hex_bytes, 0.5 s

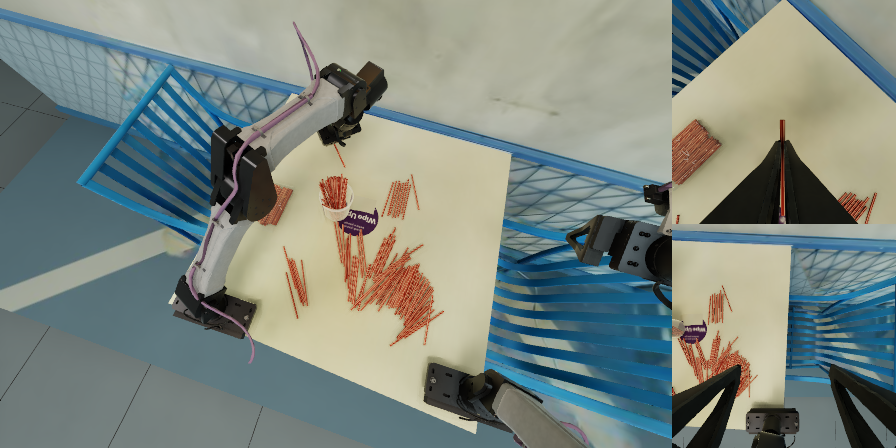R 421 381 118, 14 89 44, 96 -1 -29, 90. L -13 552 488, -21 87 45, 90 0 43, 3. Camera 699, 0 93 38, 100 0 0

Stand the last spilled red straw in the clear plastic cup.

80080080080080080000076072B4F1758BEC8F4FFF
